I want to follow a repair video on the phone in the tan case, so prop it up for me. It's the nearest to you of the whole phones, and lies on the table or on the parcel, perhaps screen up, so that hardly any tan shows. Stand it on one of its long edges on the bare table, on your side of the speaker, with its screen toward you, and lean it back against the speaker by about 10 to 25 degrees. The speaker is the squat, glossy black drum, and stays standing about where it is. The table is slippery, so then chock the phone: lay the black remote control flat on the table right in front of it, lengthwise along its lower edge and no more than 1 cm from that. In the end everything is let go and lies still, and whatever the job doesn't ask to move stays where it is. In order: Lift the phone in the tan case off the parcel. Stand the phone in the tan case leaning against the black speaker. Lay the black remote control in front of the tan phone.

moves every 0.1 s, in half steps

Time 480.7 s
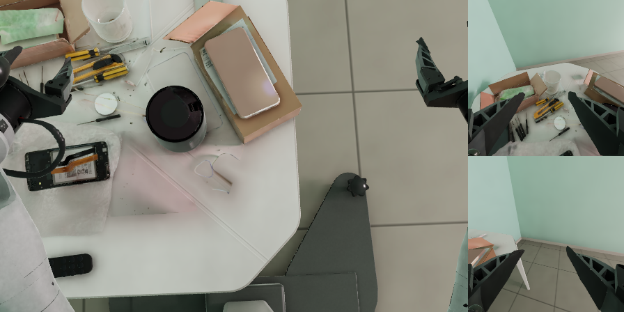C580 R582701336473528592596498528082e572695202 L430702328518558579597499478083e448696211

L512502503497510503500
L522502505492522507500
L539502508487540514500
L553502511482552519500
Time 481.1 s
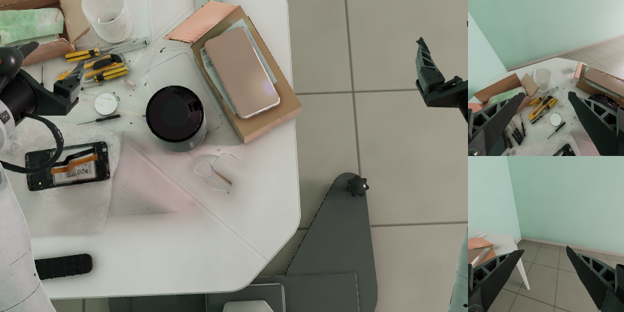C580 R582701336473528592596498528082e572695202 L435703328528563572593501462083e440694212

L557504512482558519500
L554502514482560519500
L554504514484560517500
L556500516486560515500
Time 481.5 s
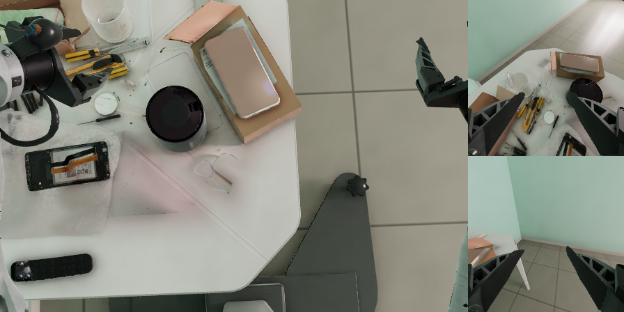C580 R582701336473528592596498528082e572695202 L450705330548577542563503422083e421683228

L558502515485560511500e450426591
L558500517488560510500e457416597
L548506516492558510500
L554504514492558509500
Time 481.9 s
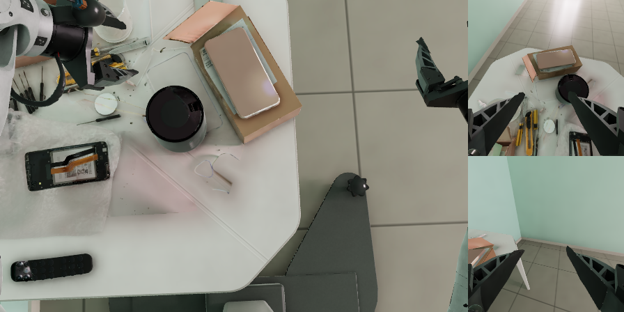C580 R582701336473528592596498528082e572695202 L463707331556582511522498403083e416668247

L556506514494558507500e506410595
L554506516497558505500
L554508516499558504500
L563510512502558502500
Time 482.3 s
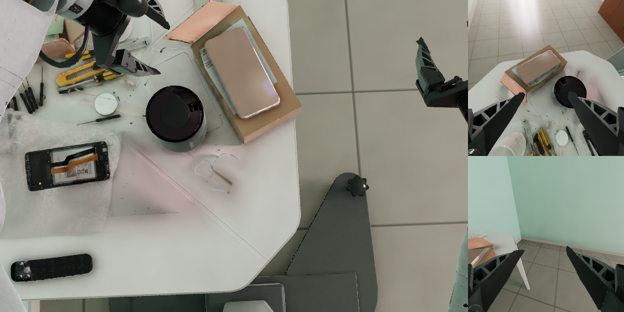C580 R582701336473528592596498528082e572695202 L476711332554583485479496402083e423653265

L563516510505560503500
L566520508509562504500
L566524508517560506500
L567528504522558505500
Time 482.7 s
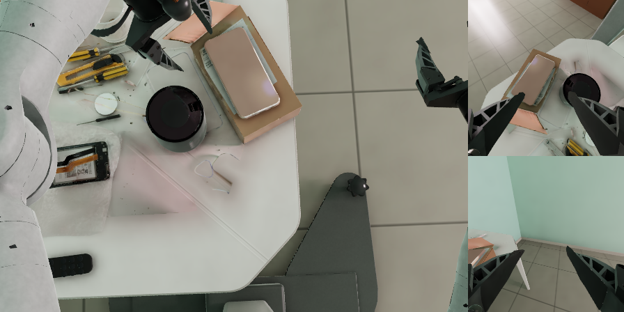C580 R582701336473528592596498528082e572695202 L489716333543586471438504421083e440643278

L570536497526556504500
L569542492534552505500
L558540488535542508500e489484502
L544538485533534509500e480480500
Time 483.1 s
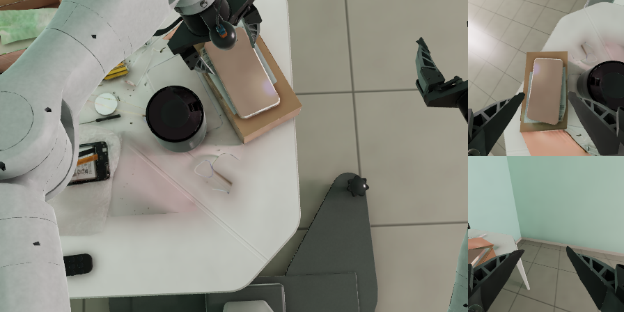C580 R582701336473528592596498528082e572695202 L503724332530593480416517449083e445643279

L516526491524522511500
L514514493515514505500
L504506499507506504500
hold
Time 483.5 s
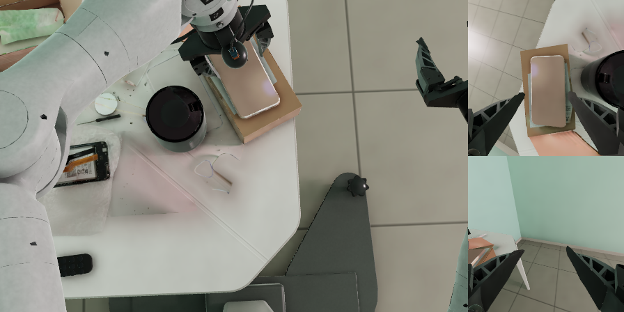C580 R582701336473528592596498528082e572695202 L505727331525596487411518458083e443641279

hold
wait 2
L497518497500498500500
L493536492500496500500
L494538490
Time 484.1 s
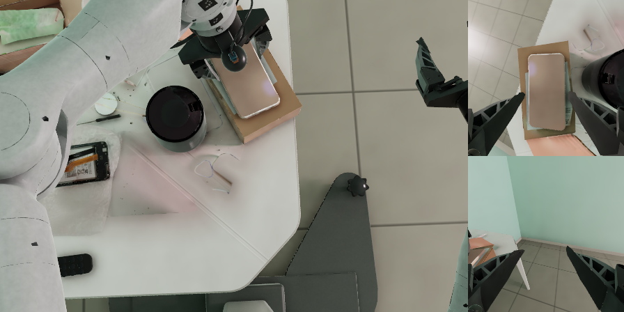C580 R582701336473528592596498528082e572695202 L504730331525596488411518457083e443643279

L495530495
L500520500
L502514498
L506508499
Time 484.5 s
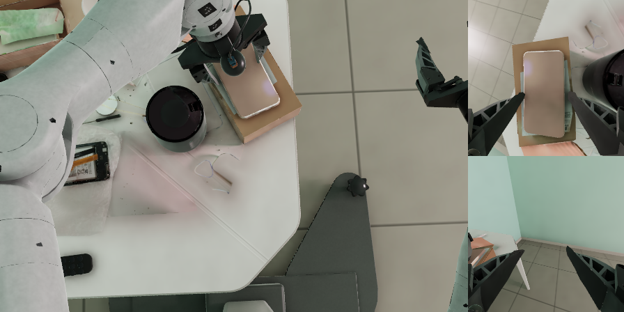C580 R582701336473528592596498528082e572695202 L504734331525596488412517456083e445644279

L508504502497500503500
L510504502496500507500
L512504501496502509500
L508506500494502511500
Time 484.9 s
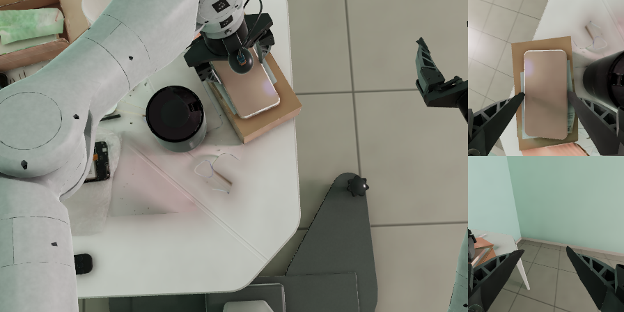C580 R582701336473528592596498528082e572695202 L505735331519597485411511456083e451645280

L506506501493500513500
L506506501493500513500
L507506497493500513500
L505504497496500507483
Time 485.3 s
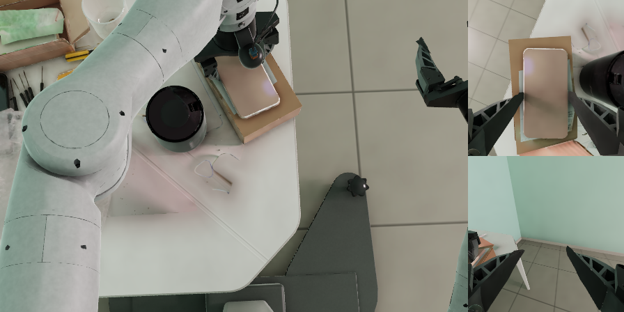C580 R582701336473528592596498528082e572695202 L506736332510598481410501456081e461645280

L507502497498500502483
L502502498498500500488
L500502498500500500488
L500502498500500500488
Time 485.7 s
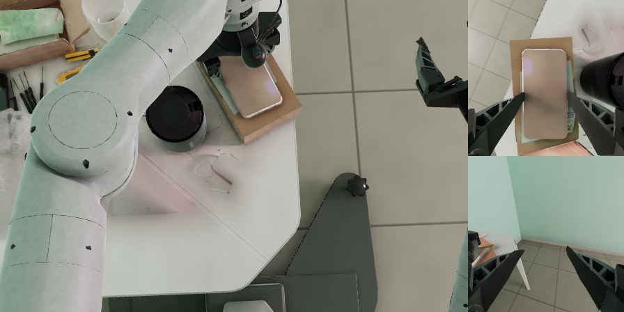C580 R582701336473528592596498528082e572695202 L506736332510598481410500456079e463645280

hold
hold
hold
hold
R478500495504494491500 L500480498
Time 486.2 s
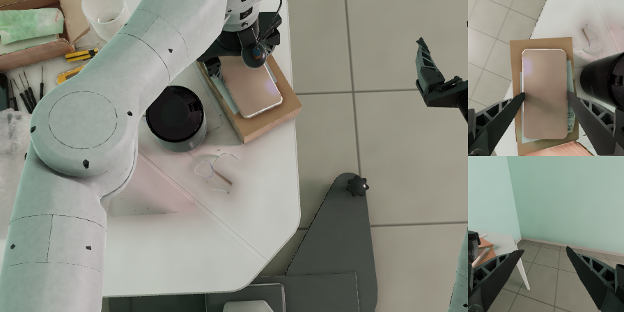C580 R581701336473528592596497529082e572695201 L506735331509598480410500456079e461645280

R459500493510488482500 L500456500
R417504484518478465500 L493442496495480493490
R392506477523470452500 L484442490492458488490
R378508468523466450460 L469454483486446491490
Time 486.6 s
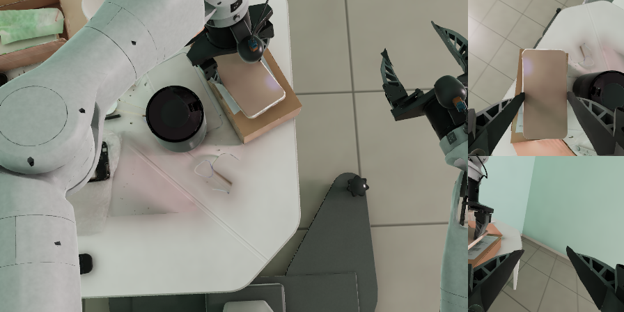C580 R565701333465523591584465541075e573693195 L504727328517596477421500438079e450642280

R380506466525464450460 L469458481484442490490
R382508460527462451473 L469462481483440494490e421478485
R386508457527464453492 L467464481482442496490e428476482
R390510452527462453500 L463464482481444502490
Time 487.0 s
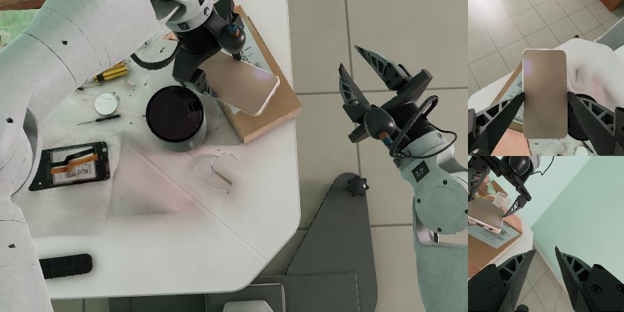C580 R542703326451521584552430548041e578690190 L498720323531592475455490411079e435639277

R393508448529462453500 L465464482481444504490
R398512443528462455500 L469464483481444510490
R399512439528460457500 L470466485483444515490
R412510442527464461500 L474468488486452517490
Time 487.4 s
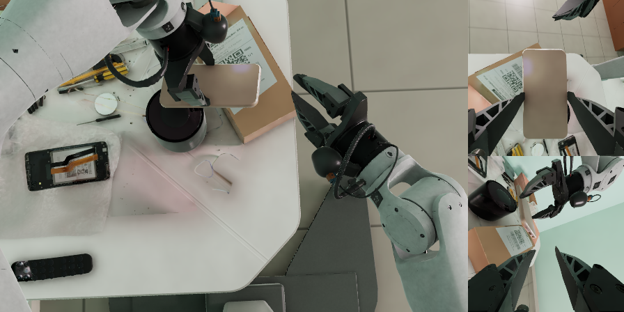C580 R524705316438523575516410541041e584688189 L492715319533591474492476403079e426637273

R424508445526468467500 L475472491490460518490
R448508458517478479500 L486480497495474513490
R467504472511488488500 L492486498498486508490e496472501
R484502488505494495500 L498490502499494504490e500476502
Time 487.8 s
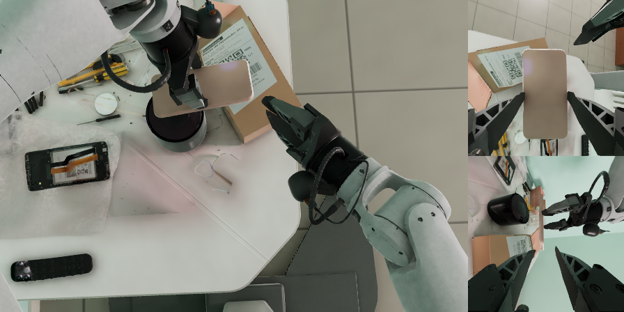C580 R513706308431525568493404529041e587686189 L488712317529593475516470406079e423633272

R493500494 L495490505
L499494504
L502494502
L502494502
L502496502
L502496502
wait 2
